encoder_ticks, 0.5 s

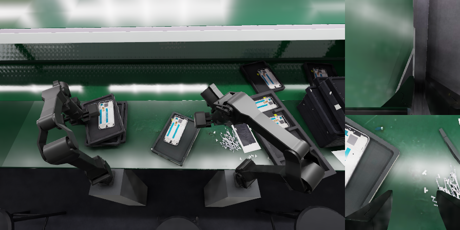R joints 40 70 67 -71 10 33, 203 -174 172, 31 4 -95, 10 -100 -1, 42. L joints 28 87 65 -64 0 4, 240 431 92, 6 2 -100, 40 -92 0, 8. Camera -154 -19 838, 51 3 -86, 1 -100 -3
2500,2842,2807,1237,2161,2422,42,2369,3043,2784,1322,2054,2098,8

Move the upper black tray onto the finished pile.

2500,2842,2807,1237,2161,2422,42,2365,3057,2737,1382,2048,2095,0
